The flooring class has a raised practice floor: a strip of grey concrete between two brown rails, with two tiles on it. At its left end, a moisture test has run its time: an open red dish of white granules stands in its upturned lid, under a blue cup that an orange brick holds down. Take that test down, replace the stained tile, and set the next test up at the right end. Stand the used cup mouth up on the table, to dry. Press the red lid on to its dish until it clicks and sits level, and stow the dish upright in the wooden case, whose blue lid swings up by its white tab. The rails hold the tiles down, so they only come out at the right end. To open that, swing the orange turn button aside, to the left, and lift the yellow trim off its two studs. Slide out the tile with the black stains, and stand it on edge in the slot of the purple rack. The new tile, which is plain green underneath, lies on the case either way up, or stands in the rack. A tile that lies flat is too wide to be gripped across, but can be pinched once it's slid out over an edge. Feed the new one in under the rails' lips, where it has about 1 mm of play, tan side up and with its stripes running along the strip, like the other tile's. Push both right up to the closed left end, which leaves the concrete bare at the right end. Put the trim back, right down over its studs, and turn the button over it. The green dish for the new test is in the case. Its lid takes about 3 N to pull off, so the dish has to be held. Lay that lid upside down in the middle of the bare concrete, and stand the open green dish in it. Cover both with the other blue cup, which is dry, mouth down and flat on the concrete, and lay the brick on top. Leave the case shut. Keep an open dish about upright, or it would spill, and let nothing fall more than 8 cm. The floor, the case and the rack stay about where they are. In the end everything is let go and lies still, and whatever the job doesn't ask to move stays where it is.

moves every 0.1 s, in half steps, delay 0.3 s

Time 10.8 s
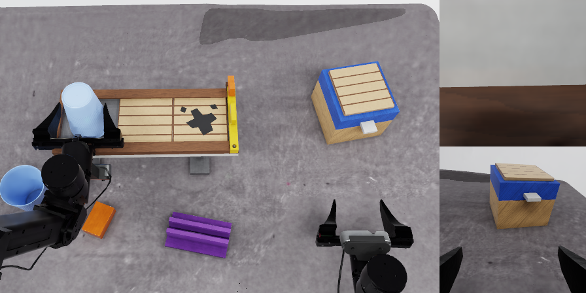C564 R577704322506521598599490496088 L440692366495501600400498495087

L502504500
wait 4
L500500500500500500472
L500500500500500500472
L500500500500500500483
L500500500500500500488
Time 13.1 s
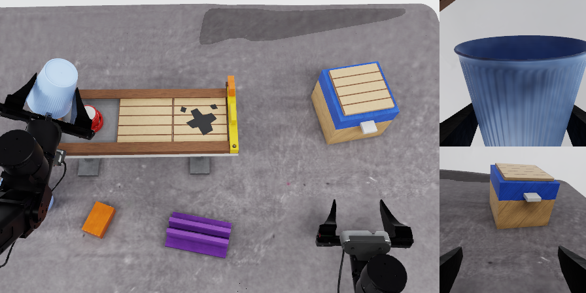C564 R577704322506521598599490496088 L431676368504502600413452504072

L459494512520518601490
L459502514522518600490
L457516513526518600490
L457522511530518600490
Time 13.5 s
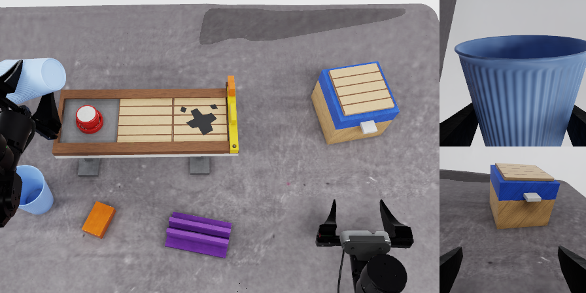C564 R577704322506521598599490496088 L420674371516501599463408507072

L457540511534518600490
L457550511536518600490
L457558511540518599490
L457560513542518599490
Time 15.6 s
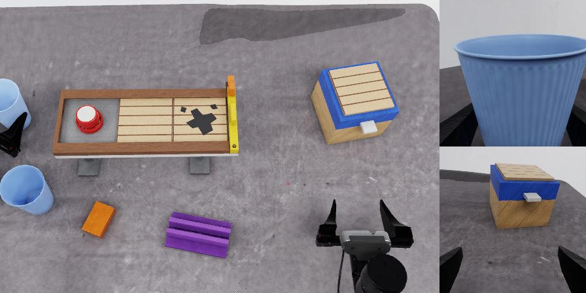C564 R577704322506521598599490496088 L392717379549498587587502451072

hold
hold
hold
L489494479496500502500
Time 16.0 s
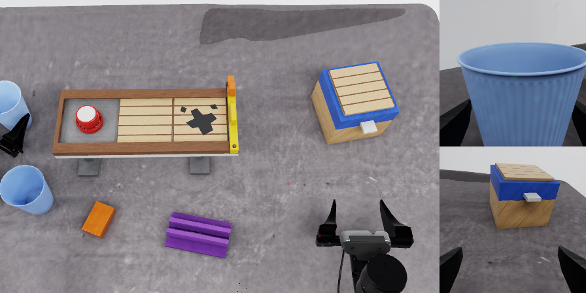C564 R577704322506521598599490496088 L392717379549498587587502451087

L476488459494500504500
L466458438492500506500
L460436427490500505500
L481400447492502506500
L506384468490502503500
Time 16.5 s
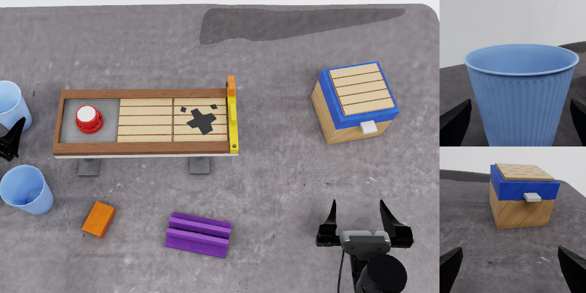C564 R577704322506521598599490496088 L390715374549501587587502451087

L557404479475492509500
L593436480459484514500
L626480478443476519500
L632510472435472520500
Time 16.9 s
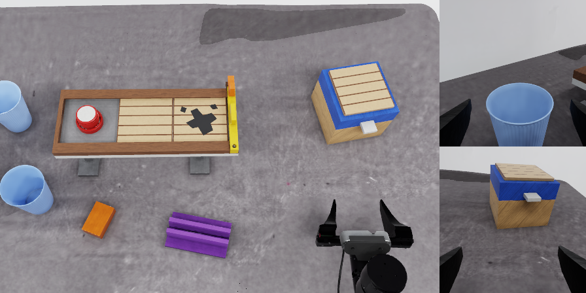C564 R577704322506521598599490496088 L387694366548507588588504452087

L632524468431468520500
L628522468431466518500
L612514471437468514500
L598512470443470511500
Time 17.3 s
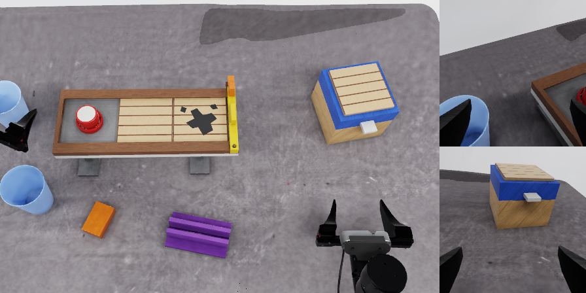C564 R577704322506521598599490496088 L412688362534541585593501462087

L566510476457474507500
L545506481470480504500
L517500489486486501500
L500496496496492500500
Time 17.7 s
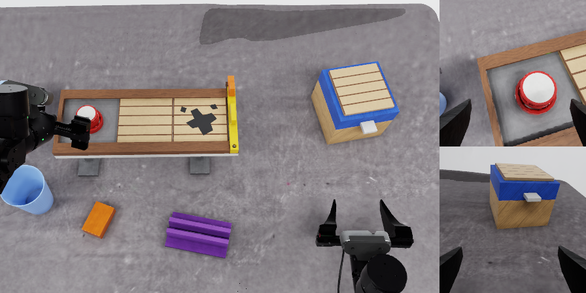C564 R577704322506521598599490496088 L435690358517572567597500476087

L496494500
L496492502
L498490502
L498492502
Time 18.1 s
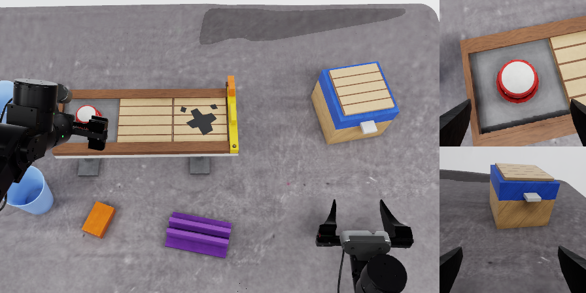C564 R577704322506521598599490496088 L439691356511579560598499482087

L498492502
L498494502
L498496502
hold
hold
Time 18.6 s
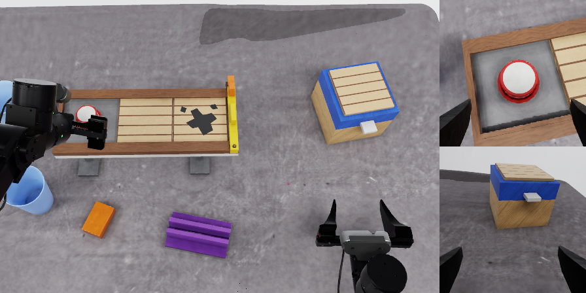C564 R577704322506521598599490496088 L439691356511579560599499483087

hold
L503514512500500500481
L505530524500500500481
L508548537498500500488
L507556543
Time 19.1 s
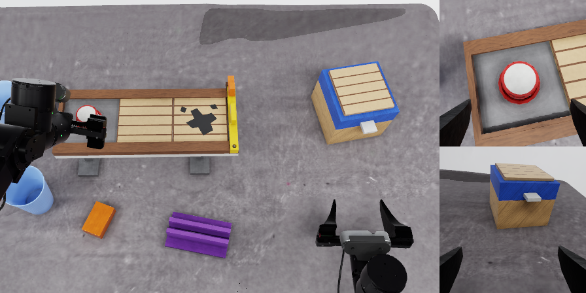C564 R577704322506521598599490496088 L439691357511579561599499483084

L506548534
L504534528
L503516514
L504508506
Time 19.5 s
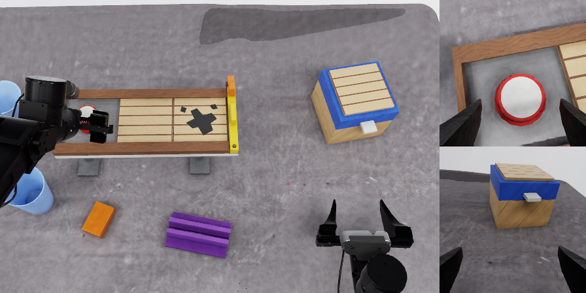C564 R577704322506521598599490496088 L440699363511579560599499483068

hold
L502504500
L502504500
L502504500
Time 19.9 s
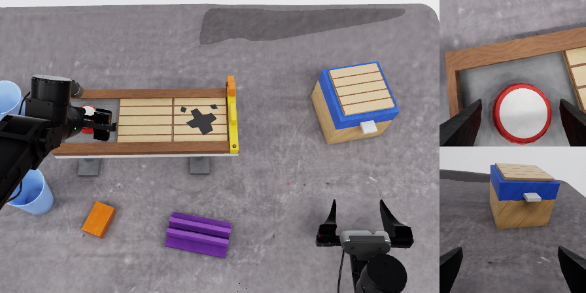C564 R577704322506521598599490496088 L440702366511579560599499483068

L502504498
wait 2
L500502500500500500463
L500502500500500500463
L500502500500500500476
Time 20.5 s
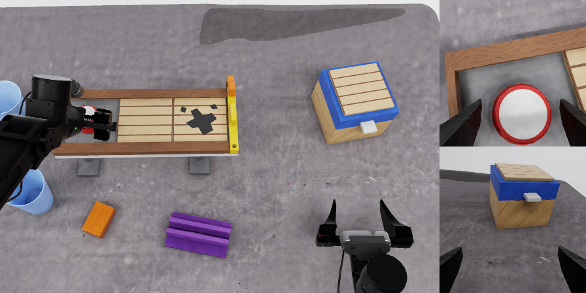C564 R577704322506521598599490496088 L440702366511579560599499483068

L500502498500500500488
L500502500500500500488
L500502500500500500488
L502476498
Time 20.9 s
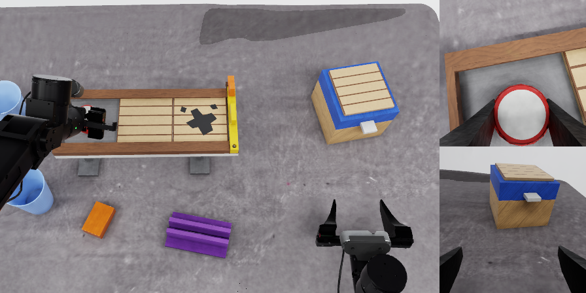C564 R577704322506521598599490496088 L440702366511579561599499483044

L502452498
L520408499502508500490
L536380500502514500490
L550366497500520500490
L555368493498524500490
L575398488496528502490
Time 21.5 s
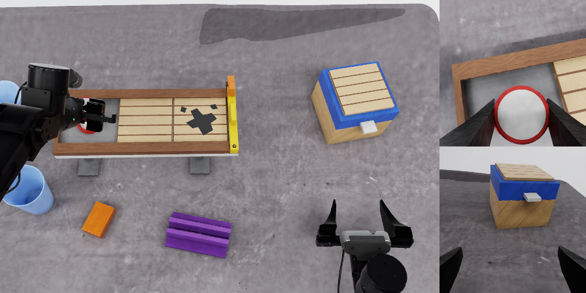C564 R577704322506521598599490496088 L443691366512579561598499481044

L595422488496530502490
L595514490494524502490
L581590493494516502490
L564628502498506502490
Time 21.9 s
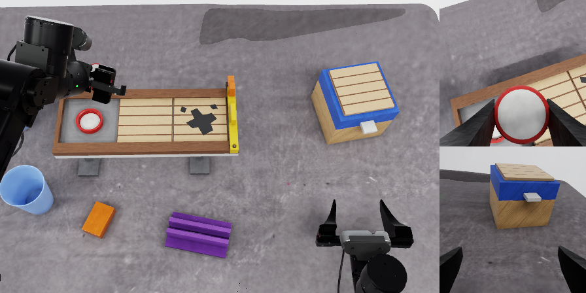C564 R577704322506521598599490496088 L455666367521577560595499467044

L559618512504502498490
L545590513508500496490
L535574514508500496490
L517554511506498496490
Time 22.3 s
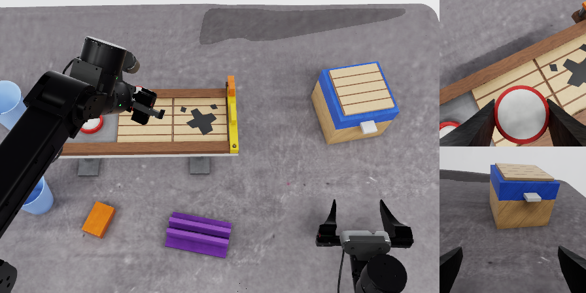C564 R577704322506521598599490496088 L471684365526581552590499457044

L507538510
L502514508
L500502508
L500496504
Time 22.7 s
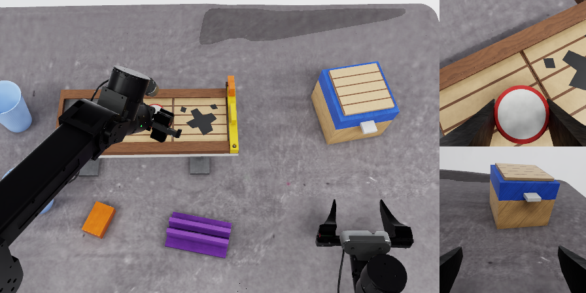C564 R577704322506521598599490496088 L476698365527580554590499457044

L498496504
L498498504
L498498504
hold
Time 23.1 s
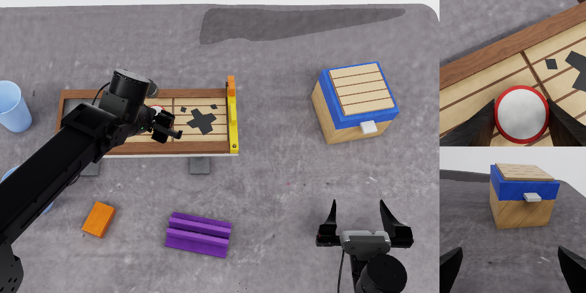C564 R577704322506521598599490496088 L477700366528579555590498457044

hold
L500498500500500500525
L500498500500500500525
L500498500500500500518
hold
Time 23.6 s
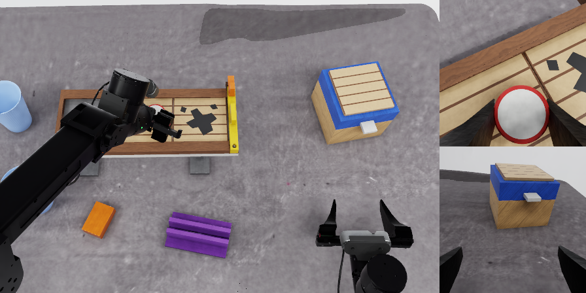C564 R577704322506521598599490496088 L476700366527579555590498457047

hold
hold
hold
hold
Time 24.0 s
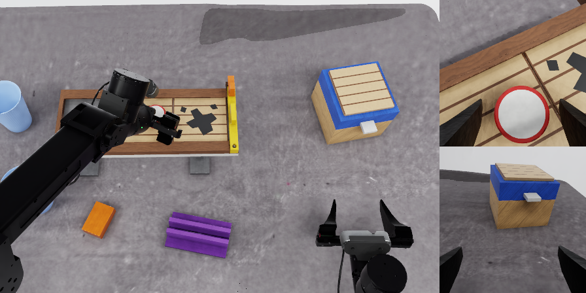C564 R577704322506521598599490496088 L476700366527579555590498457067

hold
L493482486500500502505
L488464473500500502505
L458436463500496500500
L434426458500490500500
L394464466498478502500
L369512474496472502500
L373544482494472502500
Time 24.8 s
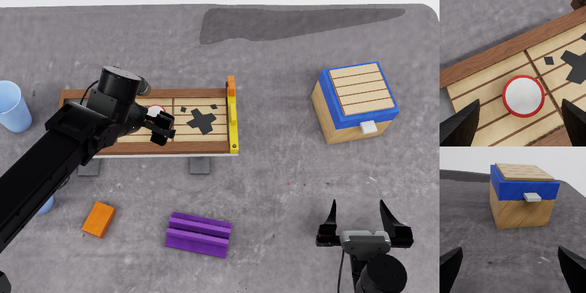C564 R577704322506521598599490496088 L472691362526578557591499459072

L388540489498474500500
L426524494502482500500
L450518495502488500500
L478508499
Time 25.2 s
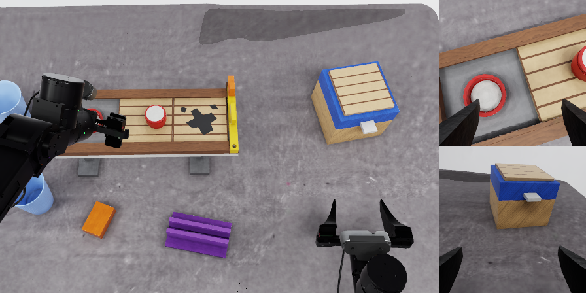C564 R577704322506521598599490496088 L448691357515579559597499477072

L492504500
hold
hold
hold
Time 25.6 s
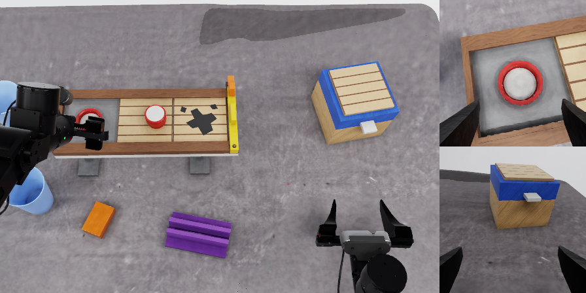C564 R577704322506521598599490496088 L439694357510579561599499484072

hold
hold
hold
L503516510
L505532522
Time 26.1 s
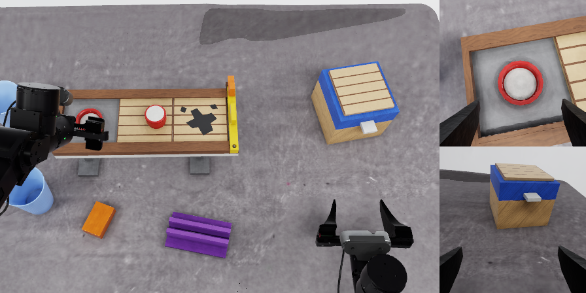C564 R577704322506521598599490496088 L439694357510579561599499484072

L508548535
L508554541
L508544537
L506534528
L503514516
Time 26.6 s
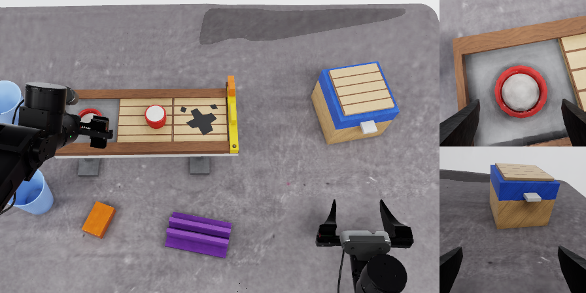C564 R577704322506521598599490496088 L440700361510579560599499484072

L502504508
L502498504
hold
hold
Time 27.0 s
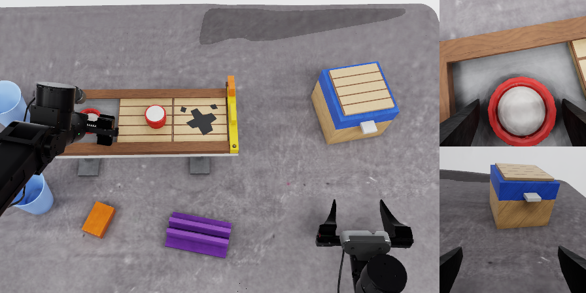C564 R577704322506521598599490496088 L440706365510579560599499484072

L500498502500502500470
L500498502500502500470
L500498502500500500482
L502500500500500500487
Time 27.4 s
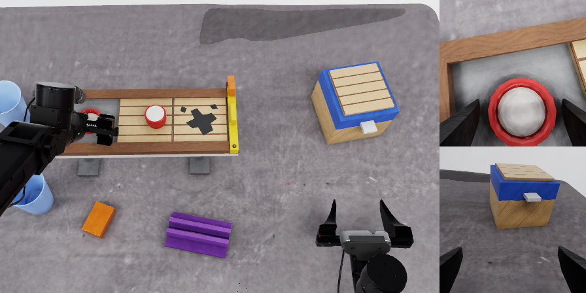C564 R577704322506521598599490496088 L440706365510579561599499484066

L500500498500500500487
L500500500500500500487
R482488507504490504488 L502480498
R461476512508478506488 L502458498
R424450523513458515493 L535438490512490475490
R400430530519444523500 L565432480521480451490
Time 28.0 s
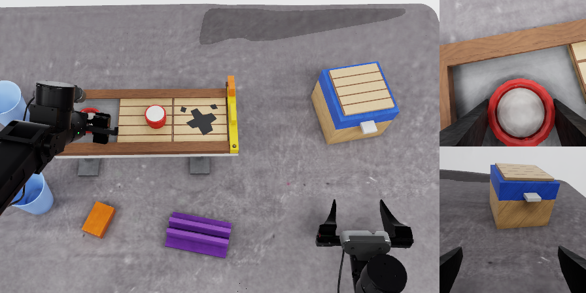C564 R577704322505521598599490497086 L440706366510579560599499484056

R382416535520432529500 L594438474524478427490
R378408535520428531500 L598444476521478417490
R376404533518428533500 L596444478513482411490
R376404531514426535500 L596440478510486406490
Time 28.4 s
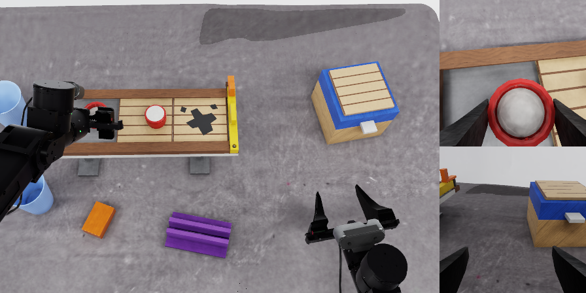C564 R563698327477516596597500523077 L448695363520571568598483489056

R378408529508426537500 L594442476502492406490
R380412527504426534500 L592442475496498406490
R394424522500434530500 L588444475488506407490
R409434517496440526500 L586444475484510407490
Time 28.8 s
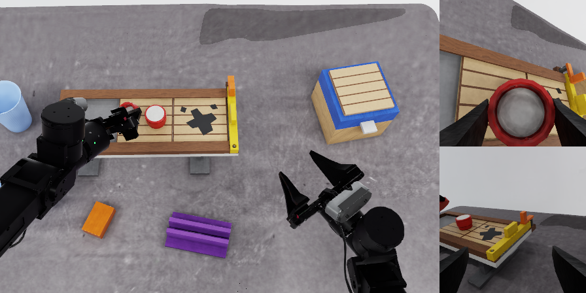C564 R540682334435500576575516564077 L466686358545547576576435495056

R435454510495456520500 L584446475475516410490
R454470505495468514500 L582446473471522412490
R478488503496484506500 L578448473467526418490
R492498502496494502500 L574450470465530420490
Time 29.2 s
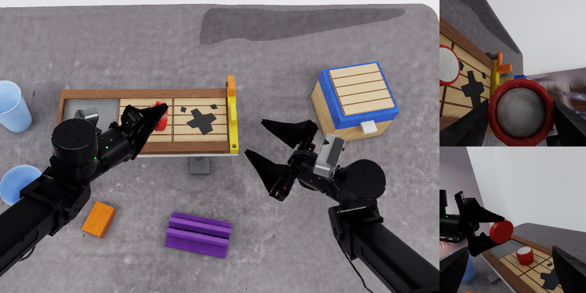C564 R521669339411486543539527588077 L483677353568521571528404501056

R498504500 L564456474466530432490
R498504502 L553456477469528442490
R498504502 L539464484478522459490
R500504502 L527472488484518469490
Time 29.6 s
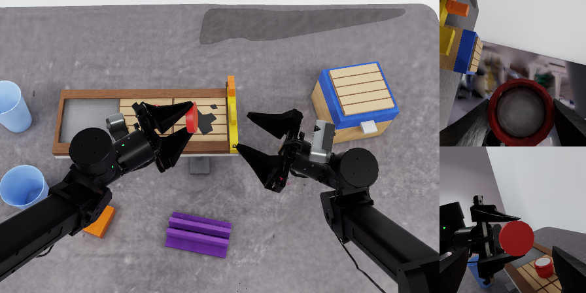C564 R517665339408482534528529591077 L498670349582497557481404521056

R500504502 L512484493491510483490
R500504502 L504490494496504492490
L500494498
hold
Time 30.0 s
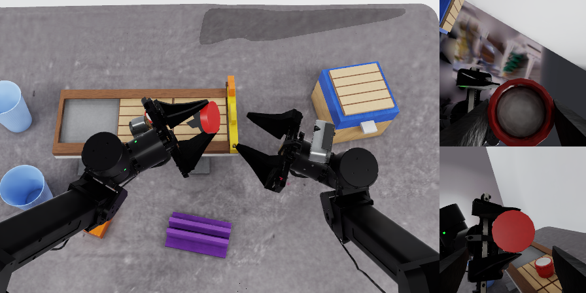C564 R517666339408483534528530591077 L505665346586483548463415538056

hold
hold
R482496507
R463494514500498500500
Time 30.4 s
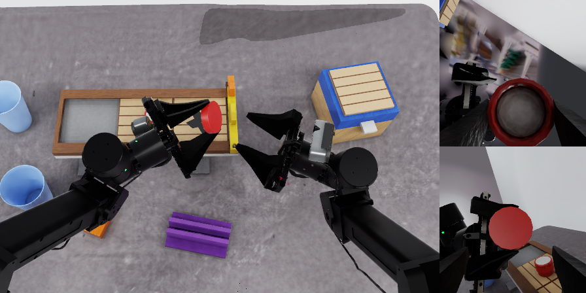C564 R517666339408483534528530591077 L505664346586482547461416539056

R447490521
R438488526
R449490523
R463494520
R483498513
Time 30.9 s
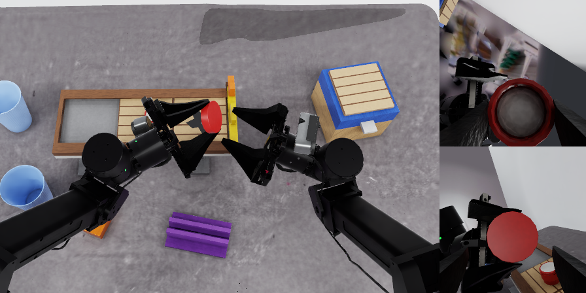C564 R509664342407483532526531591077 L505664346586482547461416539056

R494500506
hold
hold
hold
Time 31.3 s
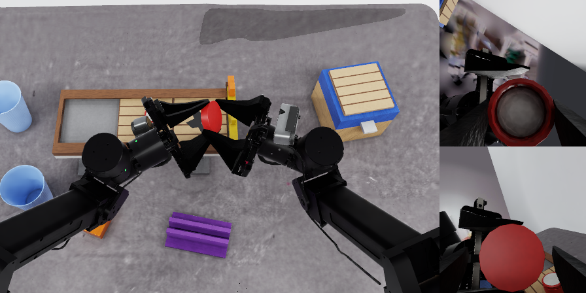C564 R503663344407483533527531591077 L505664346586481547461416539056

R500500504500502500465
R500500502500500500465
R500498502500500500478
R500498500500500500487
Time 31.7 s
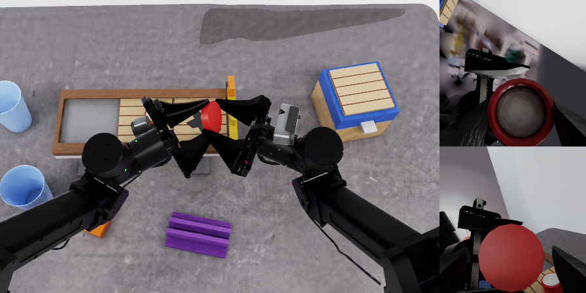C564 R503663345407483533527531591071 L505664346586481547461416539056

R500498500500500500487
R502498500500500502487
L502500498500500500517
L502500500500500500517
L502500498500500500513
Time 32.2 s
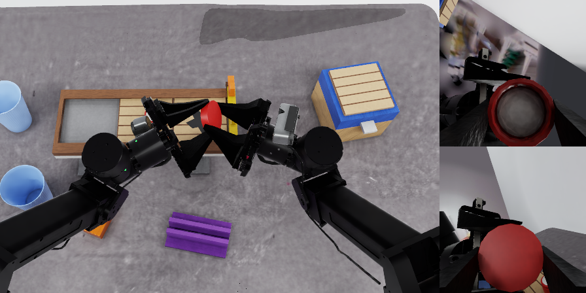C564 R503663345407483533527531591056 L505664346586481547461417539056

hold
hold
hold
hold
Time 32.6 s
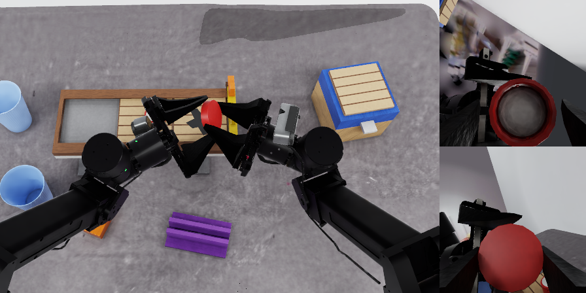C564 R503663345407483533527531591056 L505664346586481547461416539071

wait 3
R510510497500504494490 L481506491
R518516493499506488490 L463510480
R502532502496514468490 L432514472513490517500
R479546511495520450490 L412518471524480534500
R461564520488526431490 L407520476537470552500
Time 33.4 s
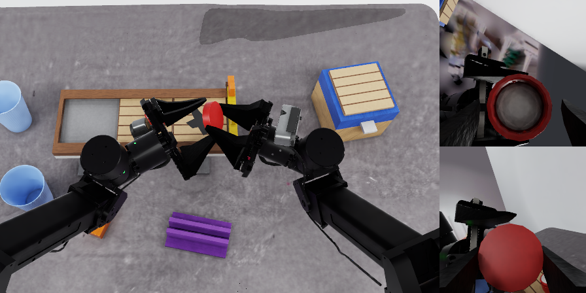C564 R504664344408484535529531591056 L504664344586481547461416539071

R455576523485528421490 L415526483540466565500
R452584525477528414490 L416530491542466575500
R452588525471526412490 L414532493539468581500
R461582520467522420490 L410534493535472586500
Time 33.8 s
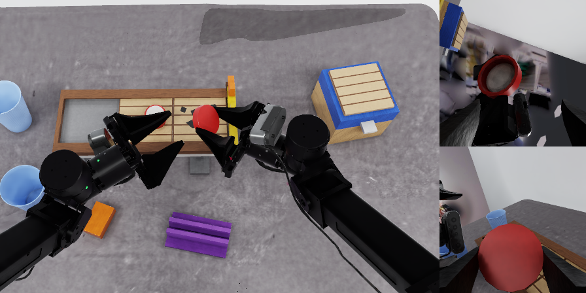C564 R499671347413515546549524584056 L487665339582491556476405519071

R469574514466518432490 L408532490531476590500
R482554507473512450490 L408530490527482592500
R490538501480508467490 L407526488524486594500
R496518498489504483490 L403526486516490595500
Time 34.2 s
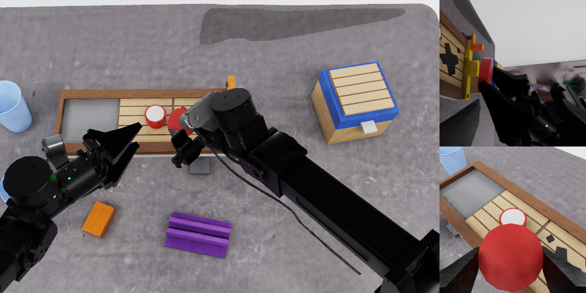C564 R488685352440562551568507573056 L471668337569512571522403494071

R498504498494502494490 L401524486512494597500
L397522484506502599500
R498496500 L397524482500508598500
L407520480493512586500
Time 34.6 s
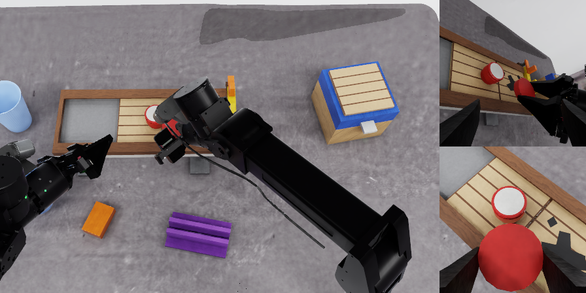C564 R486691353456578545572501569056 L454671334549535580571431486071

L417518481489514575500
L439514486491512554500
L455510489492510540500
L476504495495506520500
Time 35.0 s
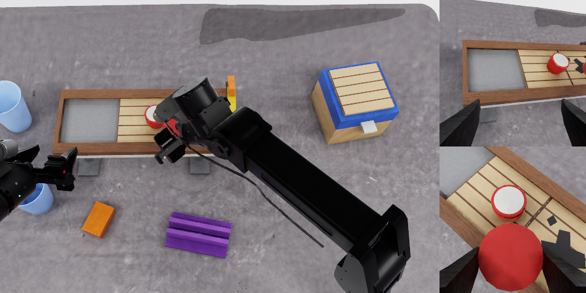C564 R487691353456578545572501569056 L436673332527556578596479483071

L490500497499502510500
hold
L498496500
hold
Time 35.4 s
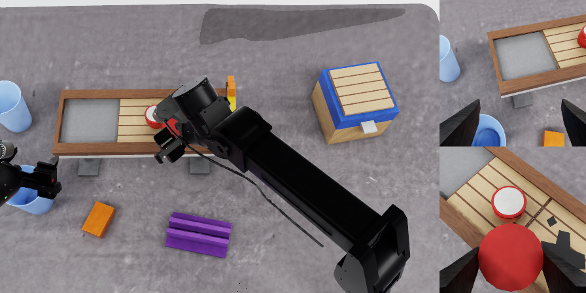C564 R486691353456578545572501569056 L429675330517564574598499478071

hold
R485502513
R470502528
R455506543
R451508549
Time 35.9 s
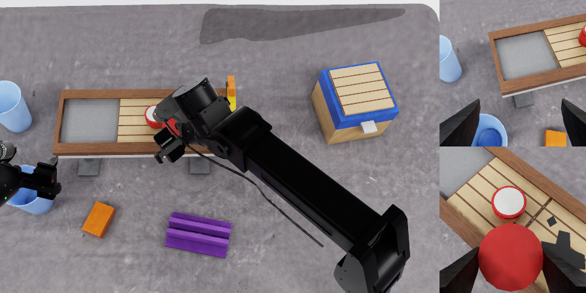C564 R486691354456578545572501569056 L429675330517564575598500478071

R457516542
R468524532
R483526517
R496526506
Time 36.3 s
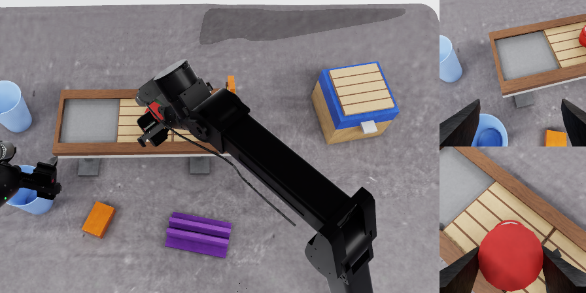C564 R478691361456577545572501569056 L429675330517564575598500478071

R500524502
R500522502
R498518502
R500520502
